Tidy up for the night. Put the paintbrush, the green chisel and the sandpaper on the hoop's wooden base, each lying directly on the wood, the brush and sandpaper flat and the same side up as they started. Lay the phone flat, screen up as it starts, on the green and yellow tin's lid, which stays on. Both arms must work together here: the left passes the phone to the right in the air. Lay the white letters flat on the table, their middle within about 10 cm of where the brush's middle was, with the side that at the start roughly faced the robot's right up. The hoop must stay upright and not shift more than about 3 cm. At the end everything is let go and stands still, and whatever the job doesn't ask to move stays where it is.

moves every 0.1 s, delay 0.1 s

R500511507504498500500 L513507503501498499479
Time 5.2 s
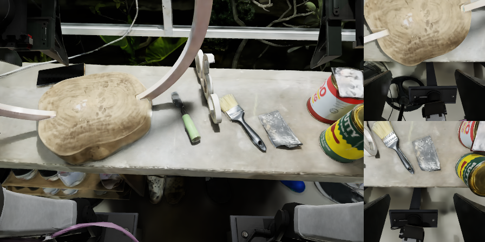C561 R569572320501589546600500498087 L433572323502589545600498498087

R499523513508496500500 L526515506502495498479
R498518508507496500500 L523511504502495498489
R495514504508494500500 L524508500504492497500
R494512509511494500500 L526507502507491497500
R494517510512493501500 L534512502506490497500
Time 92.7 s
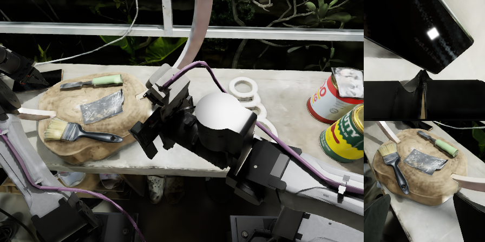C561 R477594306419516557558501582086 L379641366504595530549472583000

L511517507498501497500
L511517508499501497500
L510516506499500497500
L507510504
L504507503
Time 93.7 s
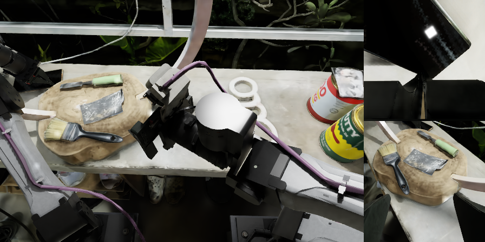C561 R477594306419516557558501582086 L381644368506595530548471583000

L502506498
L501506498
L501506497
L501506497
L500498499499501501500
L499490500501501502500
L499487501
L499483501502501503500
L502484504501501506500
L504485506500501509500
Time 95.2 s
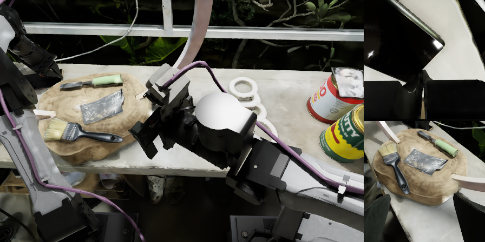C561 R477594306419516557558501582086 L392645376490596527559484579000

L497478502499497516500
L490475501501496515500
L486477499502495513500
L485479497502496510500
L487484495500496507500
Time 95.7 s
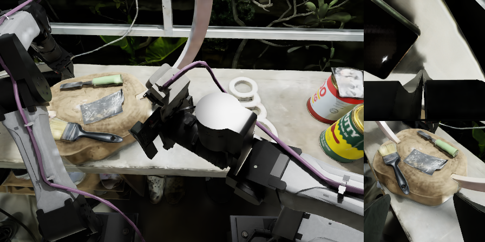C561 R477594306419516557558501582086 L395646379480595524561493579000

L487487494500497505500
L487489494500497505500
L487492493499497505500
L488495493499497504500
L488497492498497504500
L488498492498497504500
L488500492497497504500
L488500492497497504500
L488500492498497504500
L488500492498498504500
L489500492497498504500
L489500491497498504500
L488500492497498504500
L488500492497498504500
L488500492498498504500
L487499490497498504500
L486499488497498504500
L482499485497498504500
L480499482497498504500
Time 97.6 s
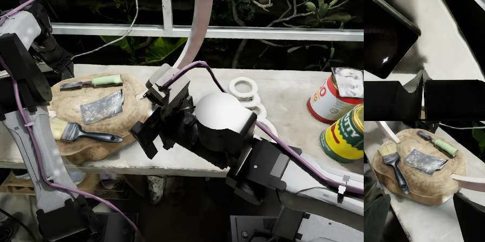C561 R477594306419516557558501582086 L395646379479595524560493580000

L476499479497498504500
L472499476497498504500
L468499472496498503500
L464499468495498504500
L461499466494497504500
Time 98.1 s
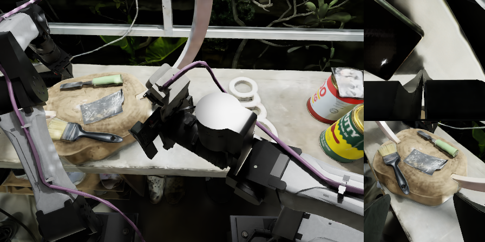C561 R477594306419516557558501582086 L393646377480594527560490579000

L463499466494498505500
L468499470494498505500
L470499471494498505500
L471499471494498505500
L470499471494498505500
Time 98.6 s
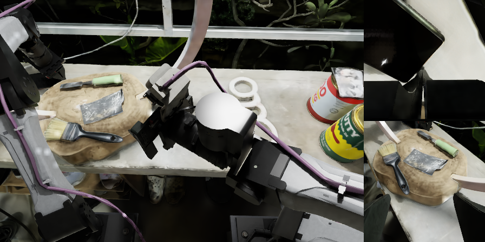C561 R477594306419516557558501582086 L389646374480594527561490579000

L473498473494497505500
L477497477494497506500
L480496480494497506500
L481495481494497506500
L481495481494497506500
L481495481494497506500
L480495482494497506500
L480494482495497506500
L480494483495497506500
L480495482495497506500
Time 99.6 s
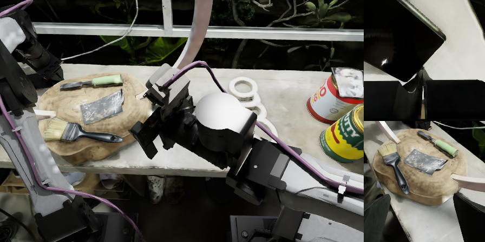C561 R477594306419516557558501582086 L388646373481594527561490579000

L481495484495497506500
L482495484495497506500
L484495487497497505500
L486495490498498504500
L490495492499498502500
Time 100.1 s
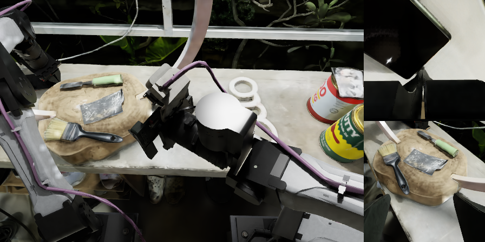C561 R477594306419516557558501582086 L385646370477595523560495580000

L494495495
L499495499
L501496500
L501496501
L501496501
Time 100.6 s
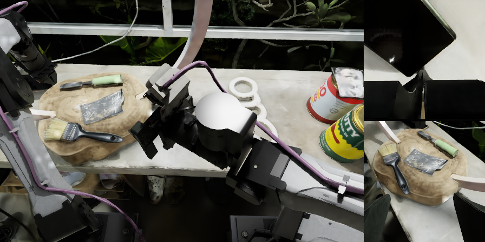C561 R477594306419516557558501582086 L383646368475595521559497581000

L502496502
L501496502
L501489503502501500500
L500482505504501501500
L500476506505501502500
L500470509507501502500
L497463512509498504500
L494460515510495505500
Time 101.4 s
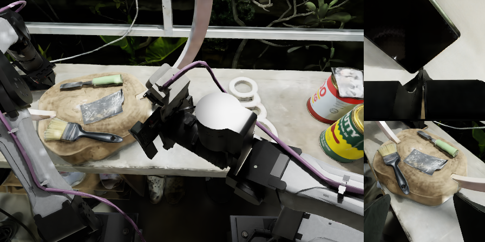C561 R477594306419516557558501582086 L382643367473594520558499581000

L489459517510490506540
L485460519511485508540
L479460523512481510540
L477465521512478510540
L475473520511477510540
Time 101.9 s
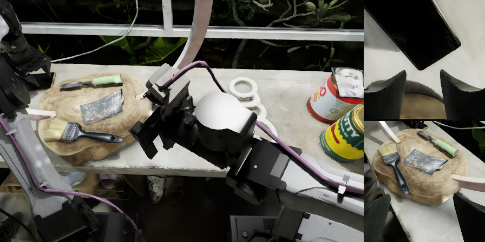C561 R477594306419516557558501582086 L376634367462591519547501588056

L476484517509476509521
L477496515507475509505
L478502513507475508500
L478504512508476509500
L477503511509476510500
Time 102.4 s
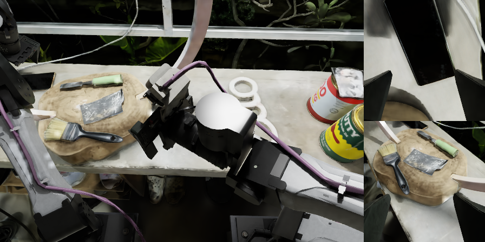C561 R477594306419516557558501582086 L367629369446584510519501598087

L479506510508477510500
L482509509507479509500
L486511509507483507500
L492511510506488505500
L496509510505492503500
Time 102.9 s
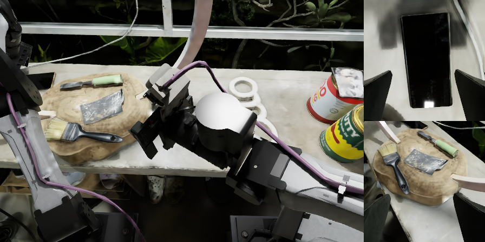C561 R477594306419516557558501582086 L359633368437577496495500600087

L498508511505495502500
L500509511505497501500
L501510510504498501500
L501513510503498500500
L502514508502498499500
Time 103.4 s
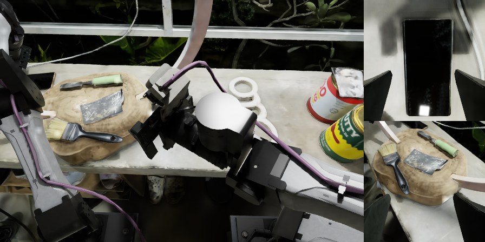C561 R477594306419516557558501582086 L357635367435576493489499599087

L502511510503498500500
L502507511504499500500
L502502512505499500500
L503501512505500500500
L502502512505500500500
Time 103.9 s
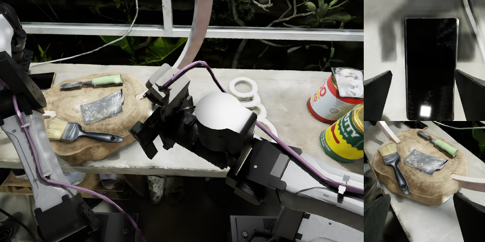C561 R477594306419516557558501582086 L357637367435576491488501599087

L503503510504500500500
L504503509
L504503507
L503501506
L503500503
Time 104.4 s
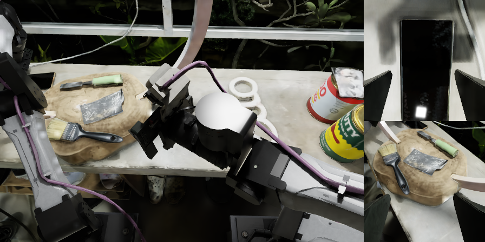C561 R477594306419516557558501582086 L357638368435576493486498599087

L503500502
L502500501
L503501499
L502500500
L502501499
hold
L502500499
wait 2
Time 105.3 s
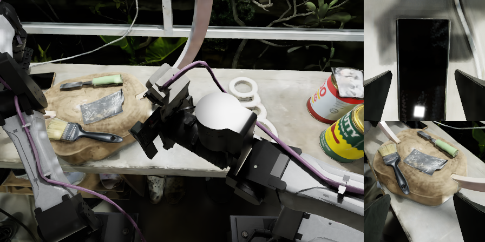C561 R477594306419516557558501582086 L357638369435576494487497599087

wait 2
L500498500
L500497500
L500497500
L500497500
L502499501499502500500
L503501503499503500500
L505502504498504499500
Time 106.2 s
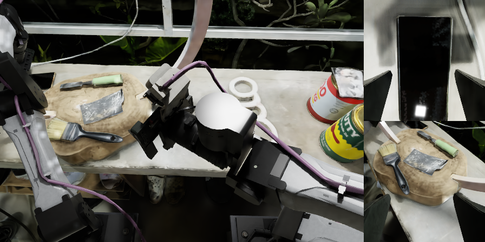C561 R477594306419516557558501582086 L358639369436576493487498599087

L505502505498505499500
L502501505499504500500
L500501504500503500500
L499501503
L499502502
